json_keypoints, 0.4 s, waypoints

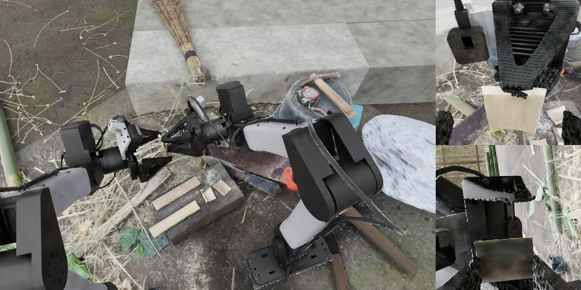R 305 -7 229, 13 97 -19, -8 -18 -98, 39. L 311 13 215, 12 -98 -18, -99 -12 1, 81. Camera -100 7 795, 53 -18 -83, -32 -95 0
{"right": {"points": [289.2, -123.5, 251.4, 307.6, -1.5, 257.7, 302.9, -12.0, 199.9]}, "left": {"points": [296.7, 129.9, 236.1, 260.9, 6.6, 215.5, 360.8, 18.9, 214.0]}}

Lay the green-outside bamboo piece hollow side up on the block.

{"right": {"points": [291.3, -123.7, 251.8, 308.1, -1.9, 256.5, 304.2, -11.5, 202.8]}, "left": {"points": [296.4, 129.8, 239.2, 267.3, 7.0, 218.3, 355.2, 18.3, 217.6]}}
